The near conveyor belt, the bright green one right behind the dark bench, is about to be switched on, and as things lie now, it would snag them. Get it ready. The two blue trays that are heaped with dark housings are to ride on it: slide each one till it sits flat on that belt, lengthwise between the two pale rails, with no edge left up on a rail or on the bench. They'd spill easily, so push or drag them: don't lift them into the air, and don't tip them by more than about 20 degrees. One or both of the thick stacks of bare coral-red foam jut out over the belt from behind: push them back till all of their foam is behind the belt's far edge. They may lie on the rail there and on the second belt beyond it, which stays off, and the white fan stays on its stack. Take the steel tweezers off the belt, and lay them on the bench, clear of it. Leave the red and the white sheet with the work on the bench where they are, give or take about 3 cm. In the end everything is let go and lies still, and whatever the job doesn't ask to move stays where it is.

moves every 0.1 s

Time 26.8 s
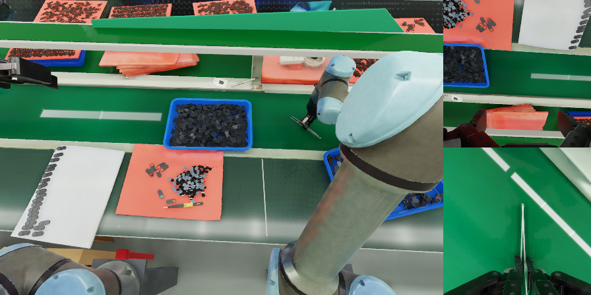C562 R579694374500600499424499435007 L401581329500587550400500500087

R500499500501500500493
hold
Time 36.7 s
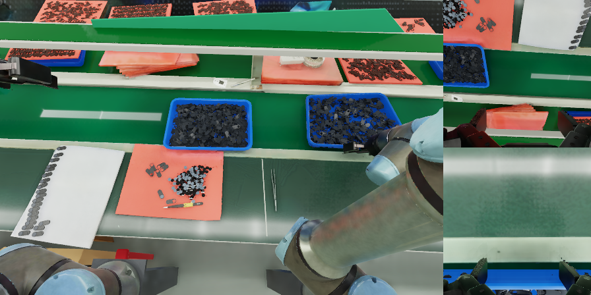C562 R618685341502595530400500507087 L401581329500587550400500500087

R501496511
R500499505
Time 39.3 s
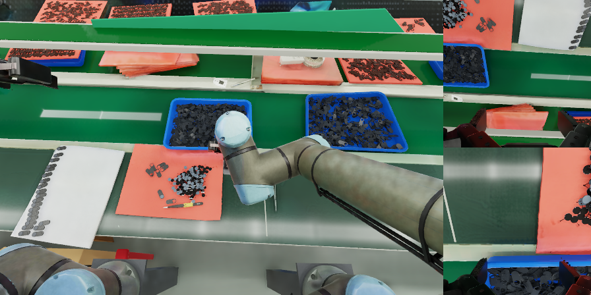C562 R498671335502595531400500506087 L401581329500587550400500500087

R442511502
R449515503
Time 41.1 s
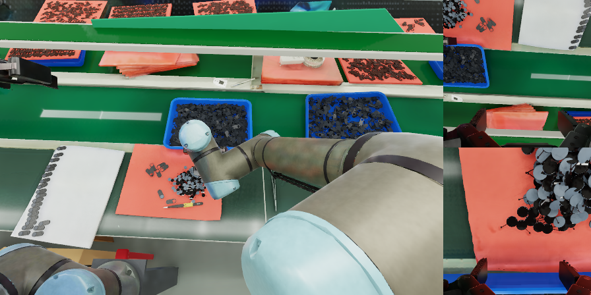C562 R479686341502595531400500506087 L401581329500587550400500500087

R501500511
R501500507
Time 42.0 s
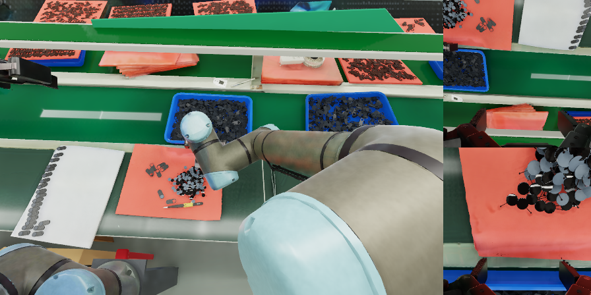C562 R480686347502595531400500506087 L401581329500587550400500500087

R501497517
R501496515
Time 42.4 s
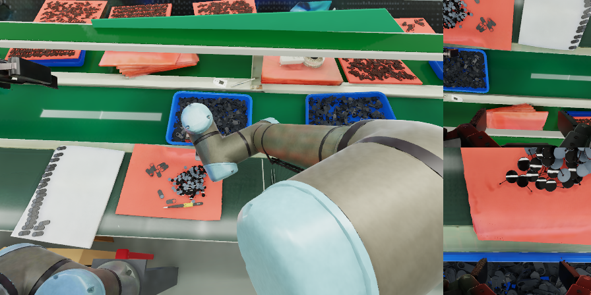C562 R480685351502595531400500506087 L401581329500587550400500500087

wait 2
R500493493
R500486487
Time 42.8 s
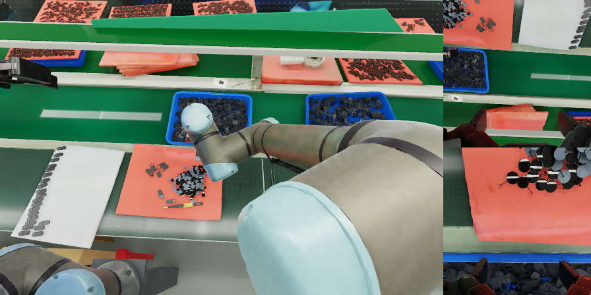C562 R480684350502595531400500506087 L401581329500587550400500500087

R500469483
R500458485
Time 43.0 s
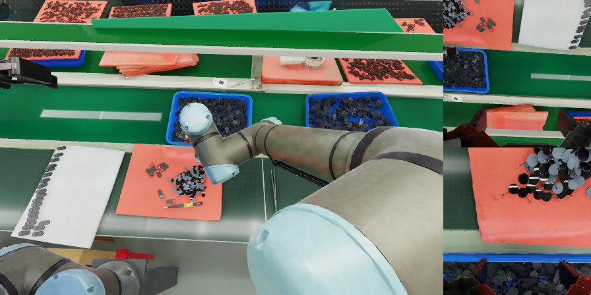C562 R480678347502595531400500506087 L401581329500587550400500500087

R500442486
R499434487
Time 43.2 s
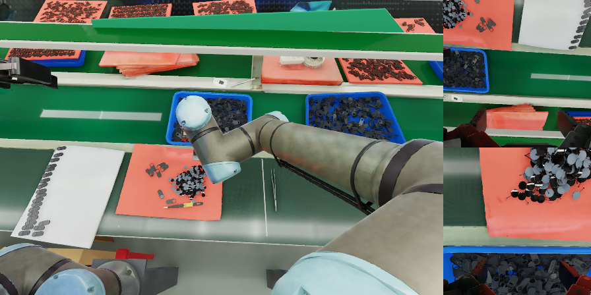C562 R480668345502595530400500506087 L401581329500587550400500500087

R499434490
R499441491
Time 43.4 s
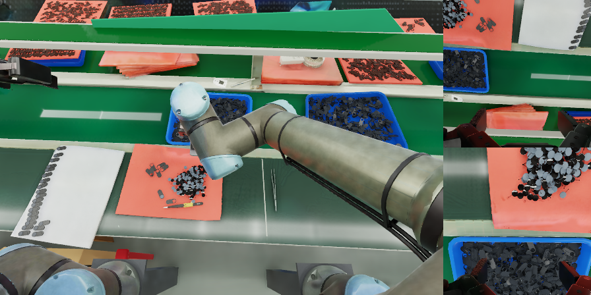C562 R480657343502595530400500506087 L401581329500587550400500500087

R500459494
R500471495
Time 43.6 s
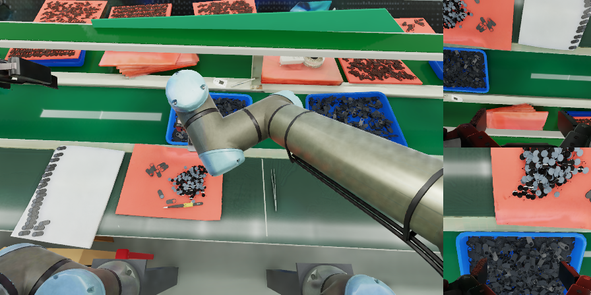C562 R480649342502595531400500506087 L401581329500587550400500500087

R500488498
R499493499
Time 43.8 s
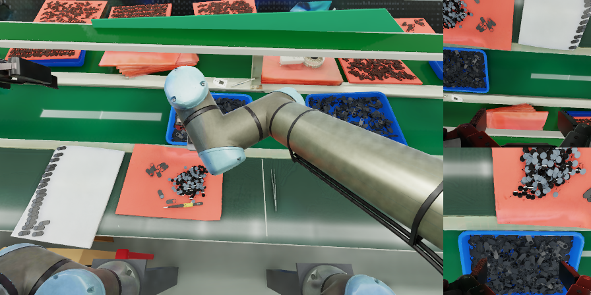C562 R480647341502595531400500506087 L401581329500587550400500500087

hold
hold
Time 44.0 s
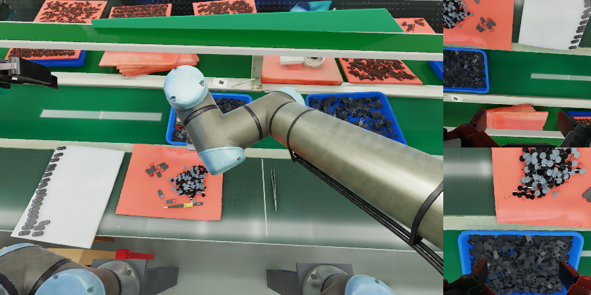C562 R480647341502595531400500506087 L401581329500587550400500500087

hold
hold
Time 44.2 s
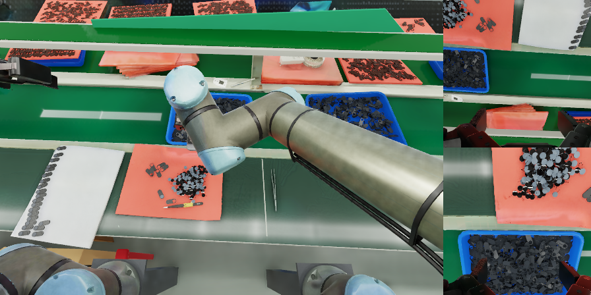C562 R480647341502595531400500506087 L401581329500587550400500500087

hold
hold
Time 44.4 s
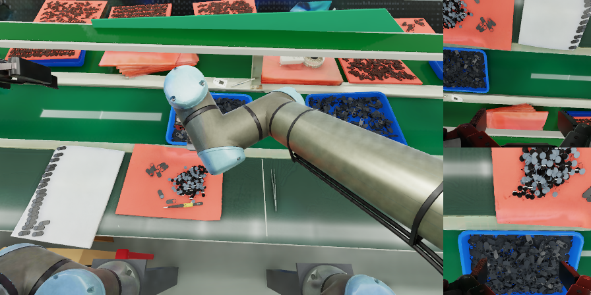C562 R480647341502595531400500506087 L401581329500587550400500500087

hold
hold
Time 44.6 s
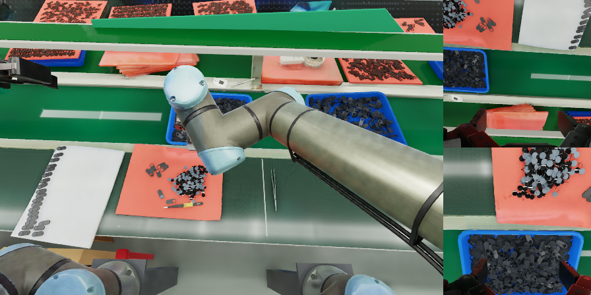C562 R480647341502595531400500506087 L401581329500587550400500500087

hold
hold
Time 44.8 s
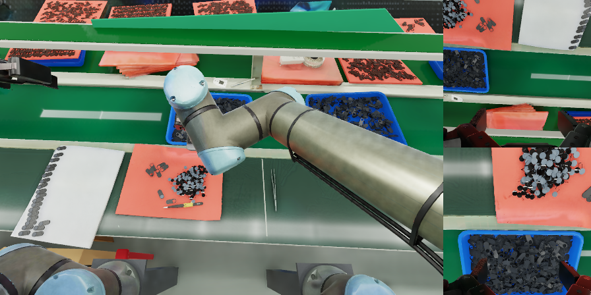C562 R480647341502595531400500506087 L401581329500587550400500500087

hold
hold
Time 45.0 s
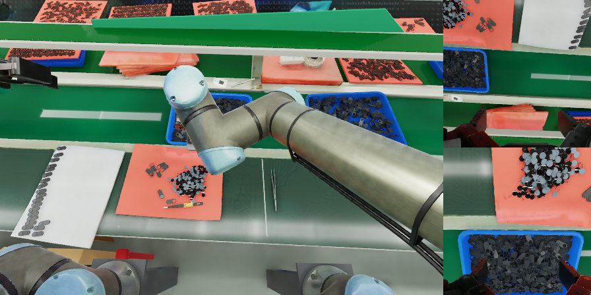C562 R480647341502595531400500506087 L401581329500587550400500500087

done
